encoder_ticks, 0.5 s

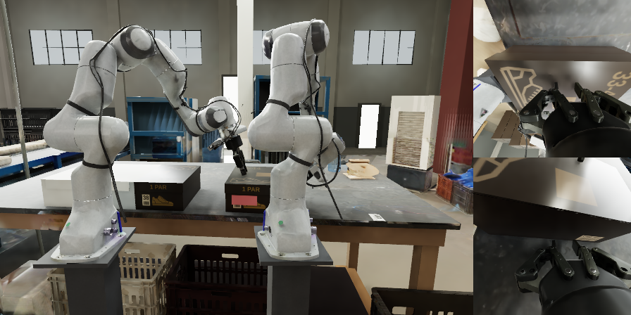R joints 3 12 -29 -153 76 129 -3, 373 -355 41, 29 62 -73, 96 -14 26, 44. L joints -11 22 -38 -124 -5 155 56, 386 -184 133, -5 -34 -94, 99 -15 0, 44. Camera -883 -130 437, 98 -2 -19, -2 -100 0
2079,2187,1719,306,2917,3516,2012,44,1925,2302,1616,637,1989,3808,2689,44

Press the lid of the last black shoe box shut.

2080,2179,1719,300,2914,3519,2015,44,1920,2308,1624,634,1998,3816,2687,44
